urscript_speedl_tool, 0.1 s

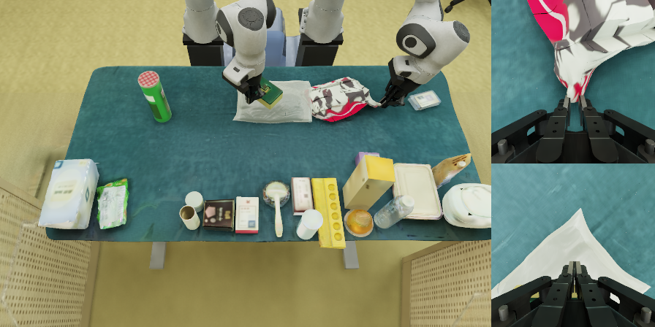R 11 881 702, -1 100 0, -72 -1 70, 1. L 503 920 715, -26 97 2, 5 0 100, 10. Camera 957, 0 89 45, 100 0 0

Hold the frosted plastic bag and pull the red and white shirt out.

speedl(in_tool([0.000, 0.000, 0.000, 0.00, 0.00, 0.00]), a=5) # right
rq_move(255) # right
speedl(in_tool([-0.027, 0.007, -0.006, 0.00, 0.00, 0.00]), a=5) # left
rq_move(254) # left
